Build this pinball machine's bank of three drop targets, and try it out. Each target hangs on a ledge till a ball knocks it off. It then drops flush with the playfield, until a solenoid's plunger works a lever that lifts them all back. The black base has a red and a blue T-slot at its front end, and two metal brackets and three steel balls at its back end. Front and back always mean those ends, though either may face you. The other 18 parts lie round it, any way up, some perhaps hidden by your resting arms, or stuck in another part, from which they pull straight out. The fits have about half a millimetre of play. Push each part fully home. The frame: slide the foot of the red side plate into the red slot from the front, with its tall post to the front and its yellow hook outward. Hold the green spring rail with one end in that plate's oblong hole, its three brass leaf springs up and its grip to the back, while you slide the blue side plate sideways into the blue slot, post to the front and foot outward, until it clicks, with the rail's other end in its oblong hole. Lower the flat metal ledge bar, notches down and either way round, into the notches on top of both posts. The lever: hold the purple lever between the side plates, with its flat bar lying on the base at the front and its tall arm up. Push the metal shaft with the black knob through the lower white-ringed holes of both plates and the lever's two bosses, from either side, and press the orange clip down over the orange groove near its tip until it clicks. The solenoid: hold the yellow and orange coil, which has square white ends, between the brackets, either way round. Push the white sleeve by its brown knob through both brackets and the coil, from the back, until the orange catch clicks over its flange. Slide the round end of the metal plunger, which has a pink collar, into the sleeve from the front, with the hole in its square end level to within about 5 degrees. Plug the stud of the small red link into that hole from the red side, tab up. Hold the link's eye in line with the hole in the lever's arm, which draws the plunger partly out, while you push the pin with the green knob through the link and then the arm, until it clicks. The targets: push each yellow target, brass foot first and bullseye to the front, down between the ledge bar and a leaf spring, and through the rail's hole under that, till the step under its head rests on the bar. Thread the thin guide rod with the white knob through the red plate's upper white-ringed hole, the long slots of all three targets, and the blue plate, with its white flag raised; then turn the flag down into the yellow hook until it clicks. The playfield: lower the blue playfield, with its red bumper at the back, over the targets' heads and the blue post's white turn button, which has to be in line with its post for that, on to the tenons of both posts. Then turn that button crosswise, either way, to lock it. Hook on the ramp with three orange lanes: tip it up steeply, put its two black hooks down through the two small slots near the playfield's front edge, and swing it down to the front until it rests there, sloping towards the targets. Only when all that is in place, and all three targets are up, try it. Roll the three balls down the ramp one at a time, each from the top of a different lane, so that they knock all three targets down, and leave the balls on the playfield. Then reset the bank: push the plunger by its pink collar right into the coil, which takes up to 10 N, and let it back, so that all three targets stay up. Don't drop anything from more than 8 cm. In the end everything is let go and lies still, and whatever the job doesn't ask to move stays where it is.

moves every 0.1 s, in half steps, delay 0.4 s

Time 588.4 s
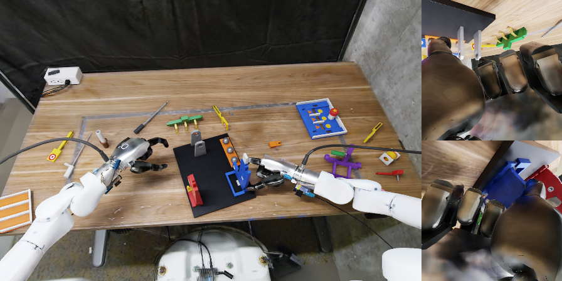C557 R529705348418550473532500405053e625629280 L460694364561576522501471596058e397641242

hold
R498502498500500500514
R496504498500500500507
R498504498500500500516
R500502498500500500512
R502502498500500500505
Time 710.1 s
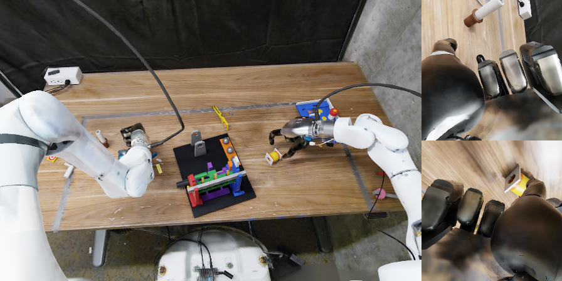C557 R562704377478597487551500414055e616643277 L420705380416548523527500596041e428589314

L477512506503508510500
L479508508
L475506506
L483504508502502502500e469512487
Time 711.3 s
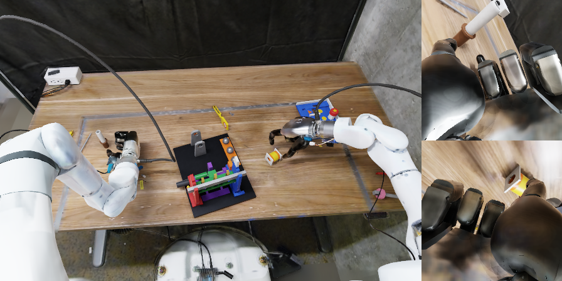C557 R562704377478597487551500414055e616643277 L408710386413527541542500591041e424603311

hold
hold
hold
R496518498 L485502507
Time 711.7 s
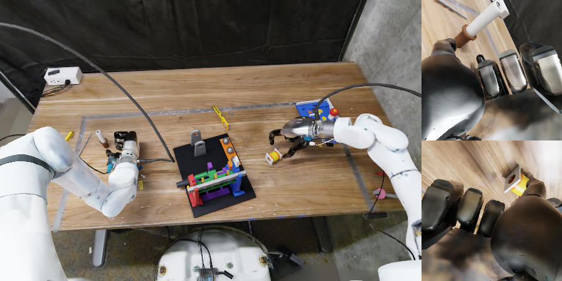C557 R562704377478597487551500414055e616643277 L408711386413527541542500591041e421604309

R492532495 L473506510500502502500
R491530493 L471506507
R493526493 L475506506e468514479
R494522495 L479506506e462516474
R495520493 L474504504
R495518493 L483504506
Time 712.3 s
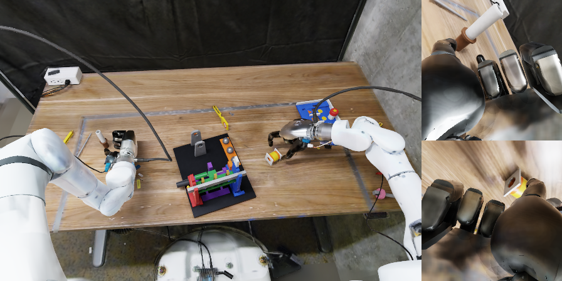C557 R561708376478597487551500414055e615644277 L404711387413526542543500590041e419605308

R496518496 L487504507
R496516496 L487504505e476514480
R496508498500498500488 L492504503502500500486e474516478
R494502499500498500488 L488506501502496498486
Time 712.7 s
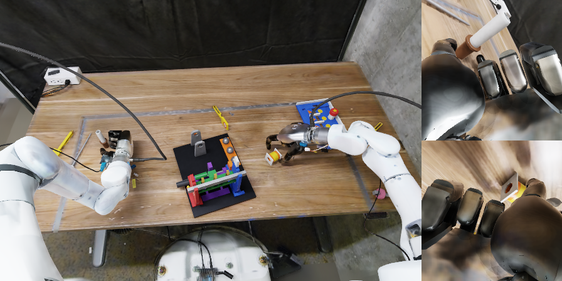C557 R560712376478597487551500414055e614645277 L401712389413526542543500590041e414607305

R494500499500500500487 L496508502500498500485
R494498499500500502491 L500506502500500500491
R496500500500500502465 L502504500500500500480e491508491
R500500500500500500469 L502502500500500500483e491506491
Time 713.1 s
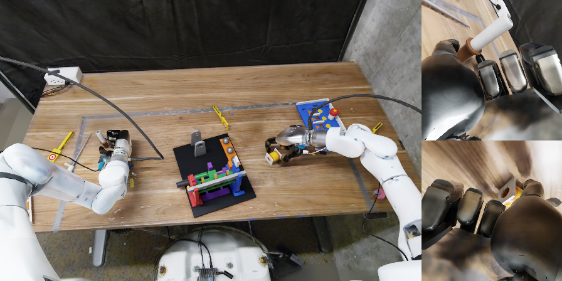C557 R560714375478597487552500414042e613645277 L399713389413526542543500590028e411609302

R500500500500500500471 L496502498500498498484
R500500500500500500471 L498502498498500500485
R500500500500500500471 L498502498498500500485
hold
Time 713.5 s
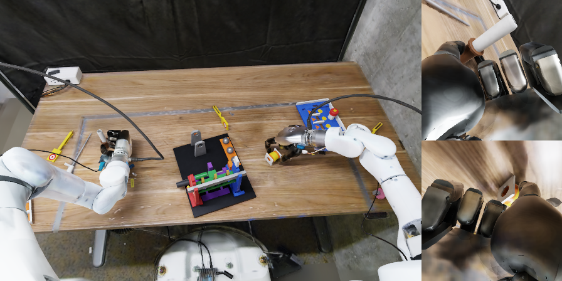C557 R559714375478597487552500414032e613646277 L399714390413525542543499590018e411610301

hold
hold
hold
hold
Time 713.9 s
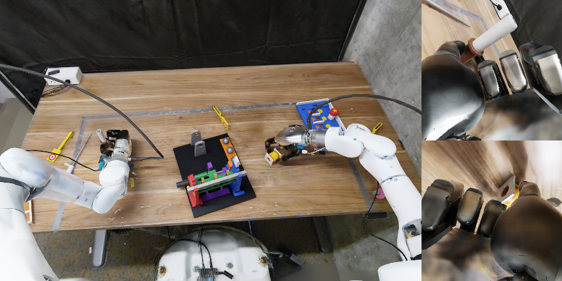C557 R559714375478597487552500414032e613645277 L399714390413526542543500590018e410609301

hold
R496474500 L502476500
R492448499 L504450502
R471452505495508512490 L511444511499494486490
R453470508488516523490 L519456516498488474490e465456483
R439488504483520527490 L530466519497486468490e468468479
R437492504481520528490 L534472521497484464490
R439490506481518528490 L536472525499484464490
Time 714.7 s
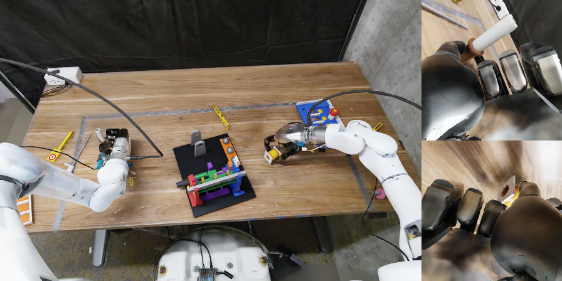C557 R555707376472595485548500412032e612647277 L400708389413532538540500591018e407604300

R443490507481518528490 L534472523501484466490
R447486509479520528490 L534472523501484466490
R449486509479520528490 L532474521499484464490
R451484512479518528490 L532474523501484466490
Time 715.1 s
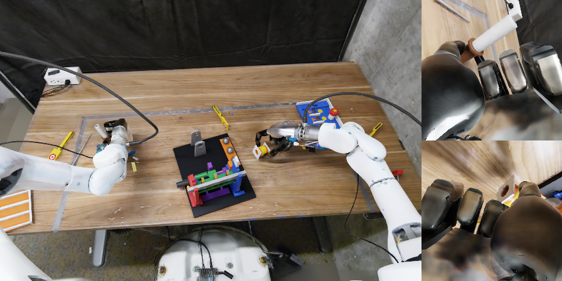C557 R543705377452585478536496407032e607651276 L406705391420554526529496596018e402598297

R453482512479518528490 L530474523503482466490
R458480516480518526490 L532478519503484466490
R458478516480518526490e476512500 L529480517501484466490
R460476518478518526490 L528482519501482466490
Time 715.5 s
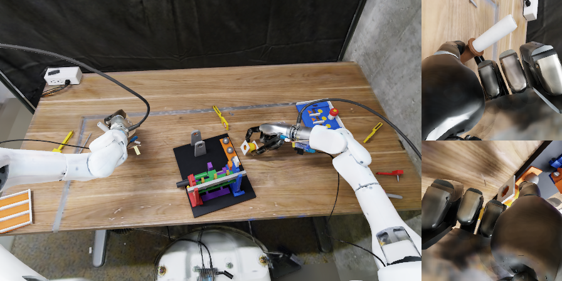C557 R533703378436572474526489404032e602655275 L411703392432571517517493598018e399597294

R460478518478516526490 L526480520503482466490
R460474520480516526490 L526480519503482468490
R464472525478518526490 L522482518503480468490
R465470527477518528490 L524484518503480468490
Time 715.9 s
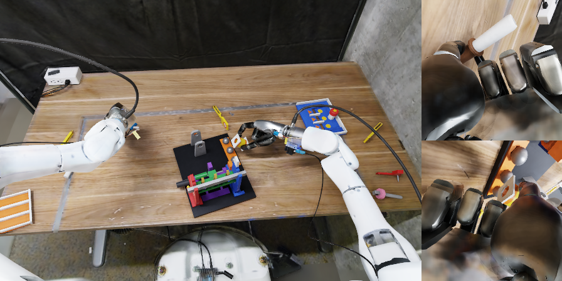C557 R526699382420554474516477404032e596658275 L418701394450586509502491600018e397597292

R465468529479516528490 L523484516503480468490
R467468531478516526490 L523486516503480468490
R469468531476518526490 L522486518503480468490
R469466533476518526490 L523486516503480470490
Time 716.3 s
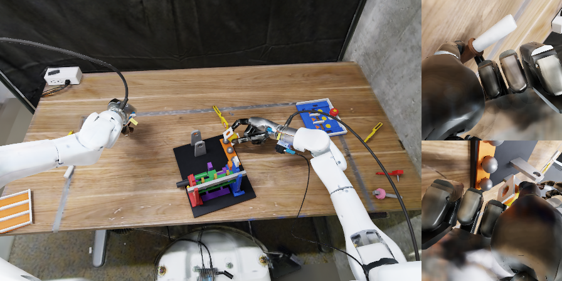C557 R518695386409534476511464407032e589661276 L424699396471596504487492599018e396598290

R469466531478516526490 L521488516503478470490
R469464533478516526490 L521488516501478470490
R469464535476514526490 L519490516501478470490
R471466533476512522490 L517488516503478472490
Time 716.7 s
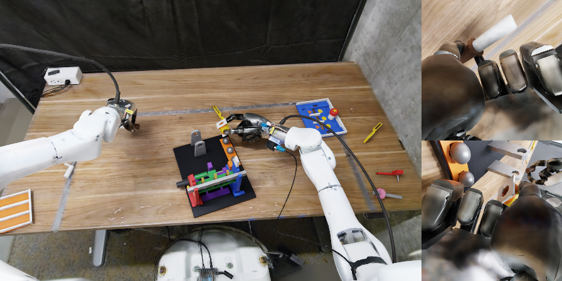C557 R511690392402514484507449414032e582662277 L430697398495600502472497596018e395601289

R475470530480512518490 L513492513502482478490
R480474522485510515490 L509494511500486482490
R489482513491504509490 L503496508501492490490
R493484511493504507490 L503496508501492492490
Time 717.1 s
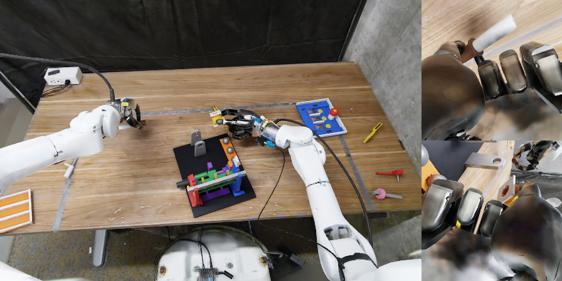C557 R504684398400494494509435425032e574663280 L436696400519598503456506590018e395604288

R493488513491504507490 L506496505499492492490
R489488511491504509490 L503496506501492492490
R491486511491504507490 L505496509501492492490e500514496
R493488511491504507490 L503498506501492492490
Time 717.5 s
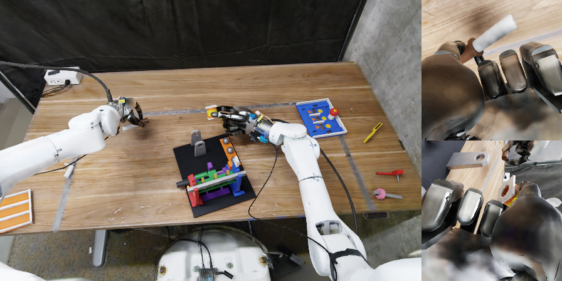C557 R501681401401488498510430430032e570662282 L438696401527596504451510587018e395605288

R493486511493504507490 L503498506501492492490
R493488509493504505490 L502498504499494494490
R497492506 L498498504
R500492504 L498498504
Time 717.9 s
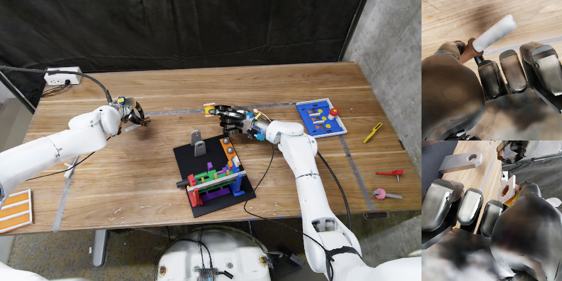C557 R499680403401483501512426434032e568662283 L440695402533594505448513584018e395607288

R504494502
R504496502
R504496502
R502498502
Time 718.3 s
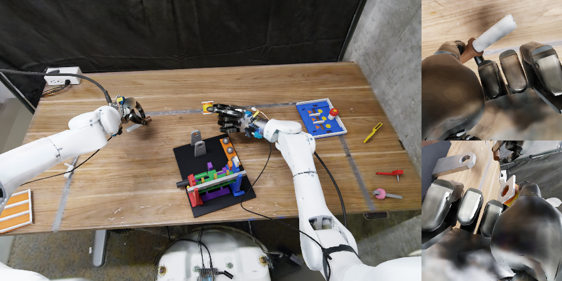C557 R498679403402482503512424436032e567661284 L440695402535594506447515583018e396608288

hold
hold
R483488510487504509490 L512498505499490486490
R466478521474508516490 L523496508498482474490
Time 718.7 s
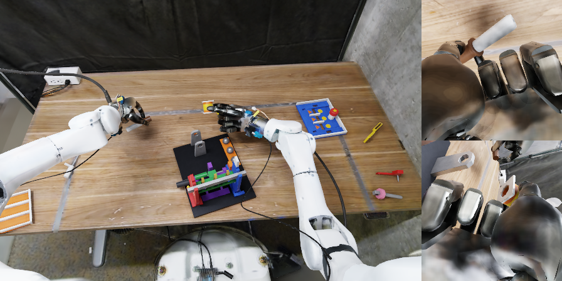C557 R498679403402482503512425436032e566661284 L440695402535594506447515583018e396608288

R450466519468508517490 L525496510499478472490
R448464517466506517490 L525496510499478472490
R443464507465502513490 L525498510499478470490
R442466501465500507490 L525498510497478470490
R443470485466494499490 L525498510495478471490
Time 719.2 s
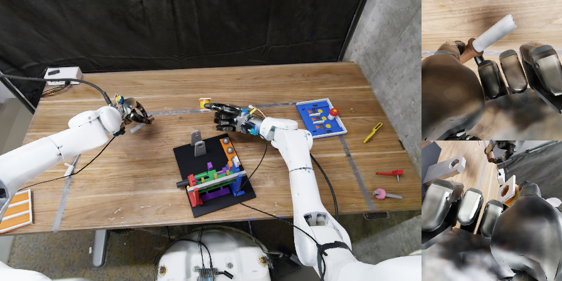C557 R493677406404475511515416448032e561659287 L444695403548587509441525577018e396610288

R444472473468490495490e474462542 L527496513495478471490
R461484462473488485490e534474545 L525498512495478471490
R476498454478484478490 L525500512495478471490
R505526442481480464490e611472554 L525500512495478471490
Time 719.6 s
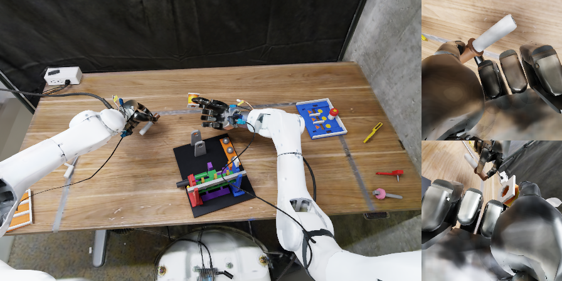C557 R482673405405476518519406472032e553654294 L449694405564575515436541565018e398614288

R520542434482476456490e611460556 L525500510493478471490
R543552430484476450490e609452556 L525500510491478471490
R563560431489476447490e602446552 L525500512491478471490
R577566445493478447490e588444542 L525500512491480471490
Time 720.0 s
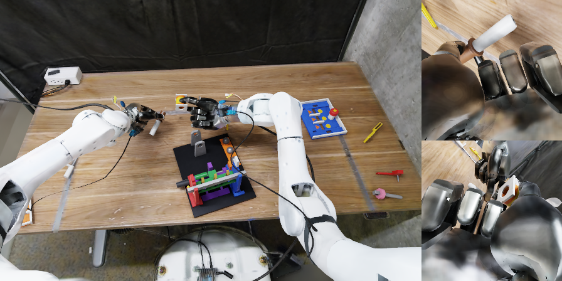C557 R475670399402485514513402486032e558648302 L455694407576561523438558552018e400618288

R580566461498482452490e569448534 L525502512491480471490
R554556481503490472490 L523502512491480471490
R527550490501496490490 L525502510489480471490
R511534493 L523502510487482471490
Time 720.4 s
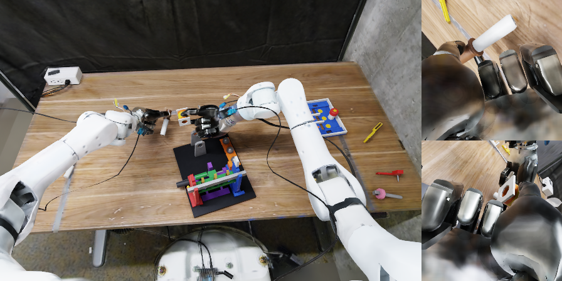C557 R482677386401513499487401494032e573642309 L461694408584545531445575538018e403622289

R507518495e528486505 L525502512487482471490
R504506498e533478509 L523504512487482471490e526526502
R512508501 L525504510487482469490e526528502
R508506501 L523504510487484469490
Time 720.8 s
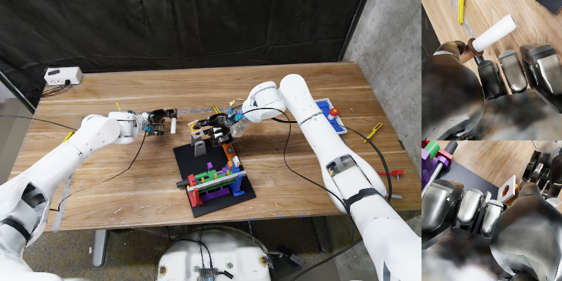C557 R488685383403523494477403493032e581637312 L468695410587528540461589522018e408627290

R502504500 L521506512487484471490
Re525476508 L521506510485486470490
Re529472511 L519506508486488473490
R512506503 L511506507492492481490
